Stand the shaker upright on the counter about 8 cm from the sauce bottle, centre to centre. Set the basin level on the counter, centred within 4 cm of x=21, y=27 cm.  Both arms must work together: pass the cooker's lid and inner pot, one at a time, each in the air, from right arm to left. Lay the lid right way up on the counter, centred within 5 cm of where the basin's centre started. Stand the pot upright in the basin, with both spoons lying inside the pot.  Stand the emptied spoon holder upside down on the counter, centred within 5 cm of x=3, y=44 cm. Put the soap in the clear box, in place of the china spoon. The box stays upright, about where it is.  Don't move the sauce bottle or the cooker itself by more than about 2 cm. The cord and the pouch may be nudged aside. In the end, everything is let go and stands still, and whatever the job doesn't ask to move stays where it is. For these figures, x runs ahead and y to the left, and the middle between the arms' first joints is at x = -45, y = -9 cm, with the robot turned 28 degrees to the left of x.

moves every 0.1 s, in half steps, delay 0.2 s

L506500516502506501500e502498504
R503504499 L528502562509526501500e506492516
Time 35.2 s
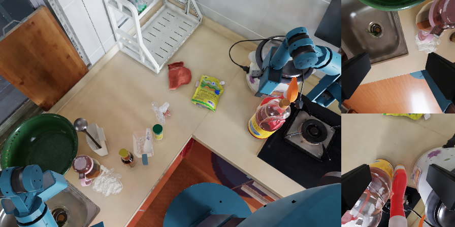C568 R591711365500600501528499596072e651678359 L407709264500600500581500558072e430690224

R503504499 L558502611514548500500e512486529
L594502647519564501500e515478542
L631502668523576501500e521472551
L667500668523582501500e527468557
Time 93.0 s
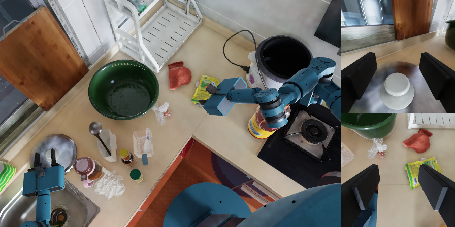C568 R537711358460581543564491576050e629669363 L373745310479514597598499522056e445713192

R522500546511514495500e493442522
R508498520505504496500e497478508
R502498504
hold
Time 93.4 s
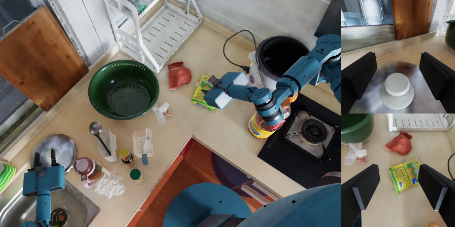C568 R541711367467578553571483569050e627656369 L373745310479514597598499522056e445713192

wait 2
R493490510502504504500e497502498
R480462540509512508500e489502498
R468424573514520514500e479502495
R466390597519530522500e470502494
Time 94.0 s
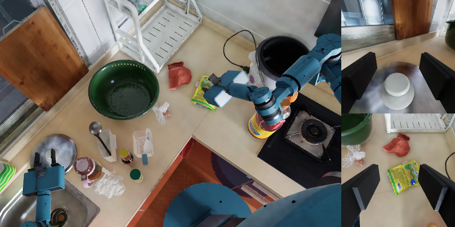C568 R540707371468576557574483565050e626656369 L373745310479514597598499522056e445713192

R479370614519542525500e461504490
R500362618515550524500e453504488
R528368613509556526500e450506485
R555394597502560523500e451508484
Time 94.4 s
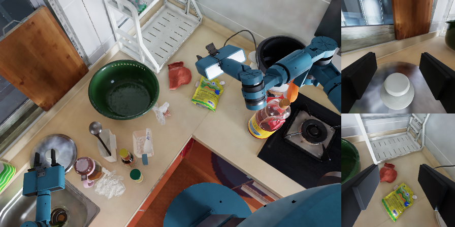C568 R536680396477561575593490537050e619657367 L373745310479514597598499522056e445713192

R576426577492562519500e447508481
R586458555483560515500e448510480
R584488530478554512500e453510480
R574510509476546508500e460508480
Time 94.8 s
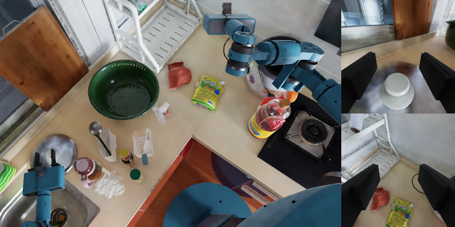C568 R552663414506564577599504489050e608658363 L373745310479514597598499522056e445713192

R561522495474536502500e466508482
R541522489480526501500e473506487
R523514491487516501500e484504492
R507506497494504501500e495500497
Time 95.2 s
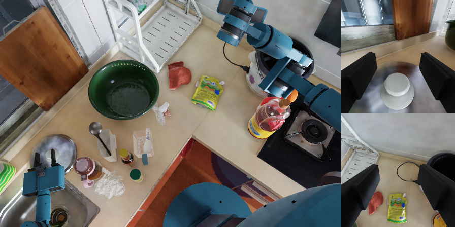C568 R566666414524576560592502461050e601660360 L373745310479514597598499522056e445713192

hold
hold
hold
hold
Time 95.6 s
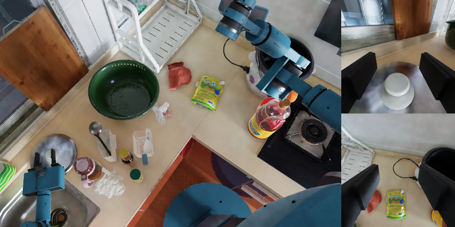C568 R567667414525577558591501458050e600660359 L373745310479514597598499522056e445713192

R500498500e498500499
R501494506501502506500e498502499
R501488513503504514500e498504499
R504484519502504518500e498506499
R508482527503506524500e499506497
R515480532503510528500e498508496
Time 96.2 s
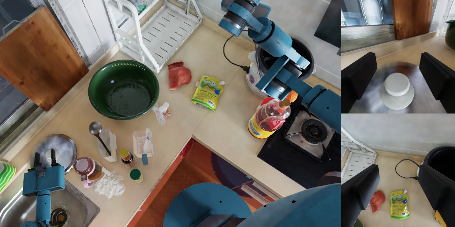C568 R568664416520579558590510457050e600661359 L373745310479514597598499522056e445713192

R523480534503512531500e494510494
R531484540504516534500e494512494
R541490542502520533500e493514493
R555496544501522534500e491514492
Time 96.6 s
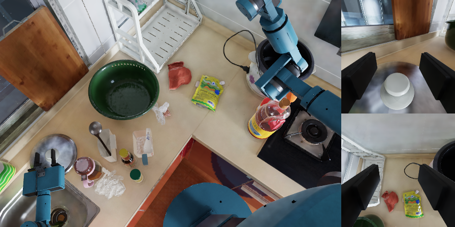C568 R573660425507580560580532449050e599664358 L373745310479514597598499522056e445713192

R561508541501522534500e492518490
R571522538498526532500e491518489
R580538535494530530500e487518487
R581552526494530527500e486518486
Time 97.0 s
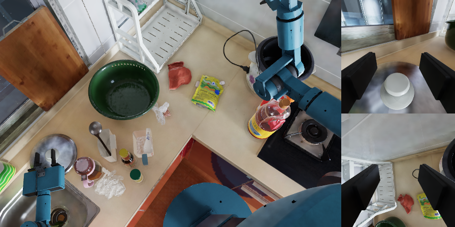C568 R587661434498580560559550436050e597667356 L373745310479514597598499522056e445713192

R585566516492530523500e485518483
R582580507488528521500e484516484
R577588496487528520500e484516484
R572594486484528516500e484514484
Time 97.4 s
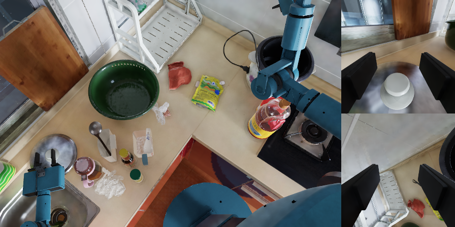C568 R605675439496583556533554422050e594670353 L373745310479514597598499522056e445713192

R563594478483524510500e484512484
R556592470483522510500e486510486
R546586468484518509500e486508486
R534576467485514504500e487508487
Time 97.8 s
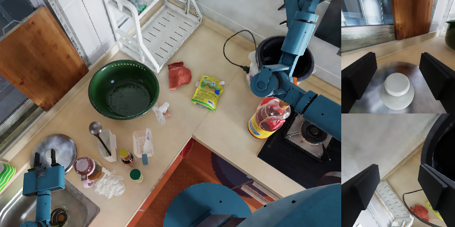C568 R620694435498589546512546412050e590673350 L373745310479514597598499522056e445713192

R525560471488512504500e491506489
R516544477491508503500e493504493
R509526487494504501500e495502497
R503508495e498500499
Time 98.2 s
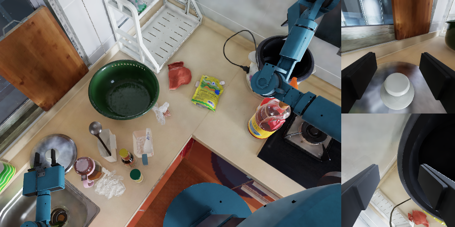C568 R626708429499592538502538408050e588674347 L373745310479514597598499522056e445713192

hold
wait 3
R500518507e497502498
R499552516e491504492
R496558514e489504491
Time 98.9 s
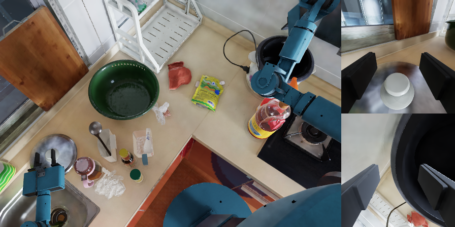C568 R627710429499593538501538408050e588674347 L373745310479514597598499522056e445713192

R495530504e496502495
R497506501
hold
hold
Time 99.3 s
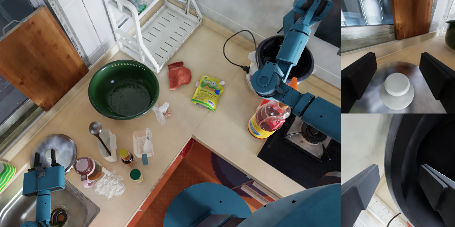C568 R626718431499593538502538407050e586675346 L373745310479514597598499522056e445713192

hold
R500500500500500500460
R500500500500500500460
R500500500500500500463
R500500500500500500479
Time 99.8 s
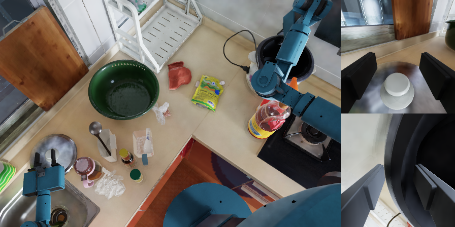C568 R626717431499592538501538408022e586675346 L373745310479514597598499522056e445713192

R501500498500500500482
R499498497500500500482
R500500500500500500482
hold
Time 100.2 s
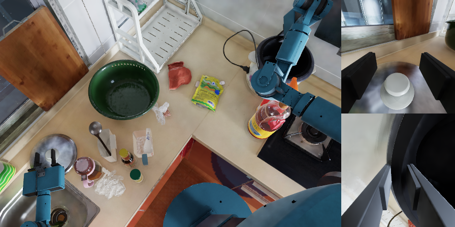C568 R626717431499592538501538408018e586675346 L373745310479514597598499522056e445713192

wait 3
R502488501e505500503
R505456503503502502490e517498514
R507418507507504504490e529494525
R509390504508502503490e541490535
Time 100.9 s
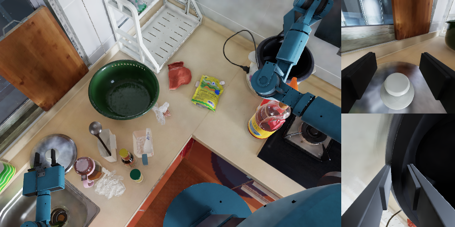C568 R626714430499593537501537407018e588674347 L373745310479514597598499522056e445713192

R508380496507502500490e548488537
R503386485506500499490e549486535
R498404477503496495490e544486532
R501428477502498494490e535490523
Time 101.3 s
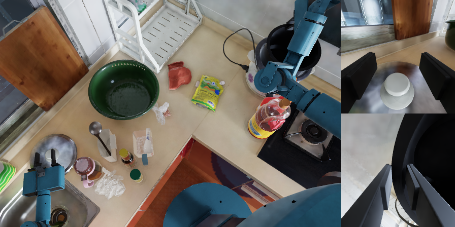C568 R626690428497591541499541409017e596673353 L373745310479514597598499522056e445713192

R501460484501498496490e522494515
R501486496e508498506
hold
hold
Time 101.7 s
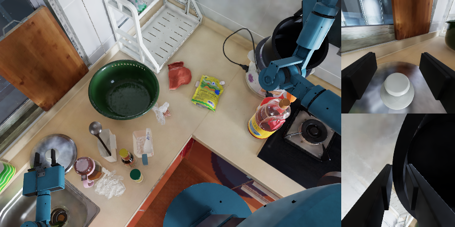C568 R626680425499591542502542409016e602671357 L373745310479514597598499522056e445713192

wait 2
R496468509512502501490e502496501
R484398528539502500490e504492505
R467352531556500499490e503488507
R466380515543498500490e502490504
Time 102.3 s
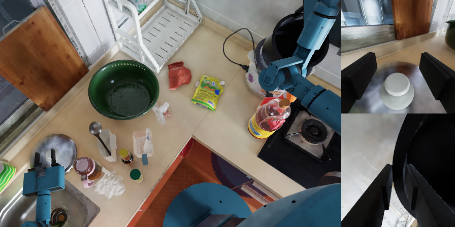C568 R624670428500584554501554416015e602670358 L373745310479514597598499522056e445713192

R483448503517498500490e501494503
R499490502
hold
hold
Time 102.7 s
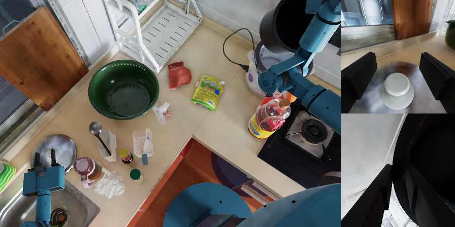C568 R619655430498573568500568427016e603669358 L373745310479514597598499522056e445713192

hold
R496498499e500502500
R481492499503498499490e498500499
R462484499503498502490e494498498
R442478497503496502490e491494499
R427474494505496503490e488494497
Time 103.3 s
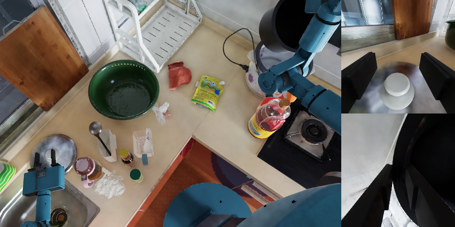C568 R616653430498572570501570428016e602669358 L373745310479514597598499522056e445713192

R411472489504496505490e486492496
R397474481502494504490e484490494
R387478475502494504490e481490492
R381482466502494504490e480490491
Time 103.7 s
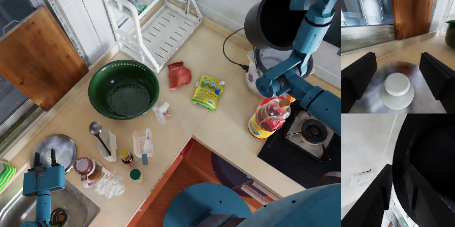C568 R597647427493570571501572430016e599667357 L373745310479514597598499522056e445713192

R378488456e478490490
R374498447499496502490e476488489
R377506439e475488488
R386514433e473488487
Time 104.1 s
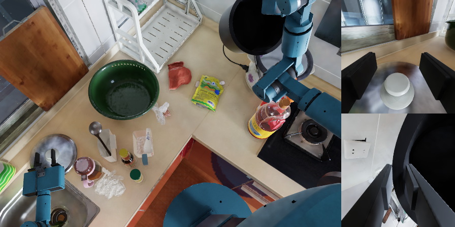C568 R570645418489569571501572430016e595664355 L373745310479514597598499522056e445713192

R394524429498500499490e474488485
R403530425498502496490e474488485
R415536426498502496490e472488484
R425540428498504496490e475490483
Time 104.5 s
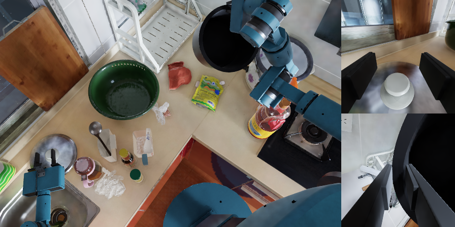C568 R546649402490571570501571429016e589662352 L373745310479514597598499522056e445713192

R439542433499506494490e475490483
R450542438502508494490e477492484
R461540443502508494490e478492485
R470536451502506494490e483494486
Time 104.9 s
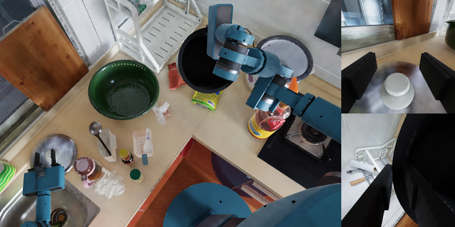C568 R532659387496571570499570429016e584660349 L373745310479514597598499522056e445713192

R476530460502506497490e485496487
R485524468504506498490e489496491
R491518477e492498494
R495510489501502498490e495498497
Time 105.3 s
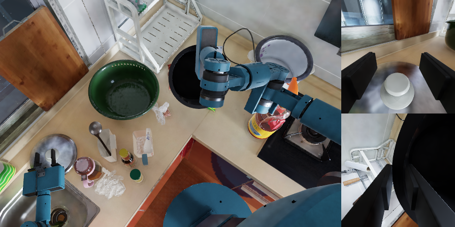C568 R527666378501570571498571430016e581659347 L373745310479514597598499522056e445713192

R498504496e497498498
hold
hold
hold
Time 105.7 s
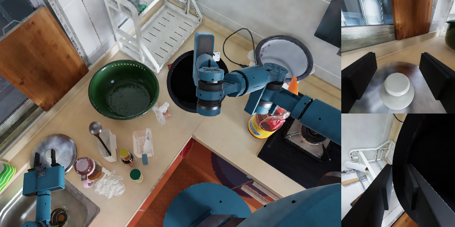C568 R527667377502570572498572430016e580658346 L373745310479514597598499522056e445713192

hold
L504486508499502504500e496498499
L515448527502512516500e485496497
L539402550504524529500e470490494
L570364564505532539500e461488490
L612340570508538546500e453484488
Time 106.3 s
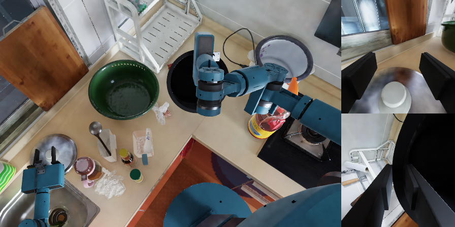C568 R527667377502570572498572430016e580658346 L377734316486511598599511513056e442712191

L652336564511544551500e448480487
L692342545514550551500e447478489
L712358518515550546500e447476489
L716382491514548541500e452476489
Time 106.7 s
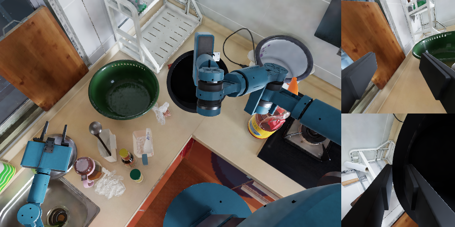C568 R527667377502570572498572430016e580658346 L409699329516503599587546484056e432708188

L704408469514544533500e458476491
L675432454512538525500e465480491
L631454453508528517500e476484493
L574474468506516509500e484492494
